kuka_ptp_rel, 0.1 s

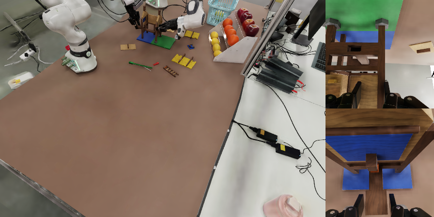R joints -12 -69 103 -130 63 132 47, 81 -12 73, 39 4 -92, 11 -99 0, 41. L joints -24 65 -35 -65 -20 84 -54, 274 -24 132, -90 -10 -42, 11 -99 0, 37. Camera 861 -1141 862, -23 53 -82, 88 47 6

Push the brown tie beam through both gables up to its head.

R: PTP_REL {A1 0.21, A2 -0.51, A3 0.09, A4 0.03, A5 -0.19, A6 0.14, A7 0.47}
R: GRIP(41.4)
L: GRIP(25.3)
